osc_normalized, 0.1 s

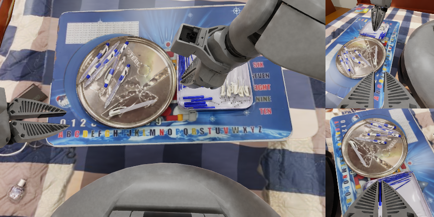R 552 -37 73, 11 32 -94, 97 -25 3, 5. L 424 241 132, 22 -61 -77, -94 -34 0, 25. Camera 268 0 729, 30 3 -95, 3 -100 -2

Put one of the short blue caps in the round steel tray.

[0.008, 0.138, -0.006, -0.012, -0.044, -0.033, 1.00, 0.000, 0.000, 0.000, 0.000, 0.000, 0.000, 0.56]
